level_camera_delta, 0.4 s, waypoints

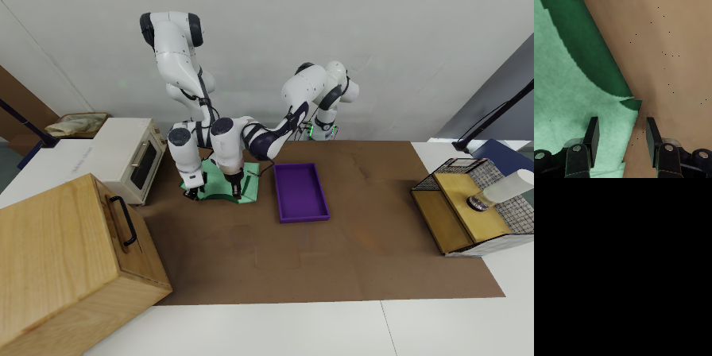R -281 784 454, -5 100 -6, -37 -7 -93, 45. L -94 718 427, 7 100 -7, -12 7 99, 45. Camera 799, 3 82 58, 100 -4 0

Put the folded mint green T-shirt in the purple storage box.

R500507496500500502501 L512528497501497494485
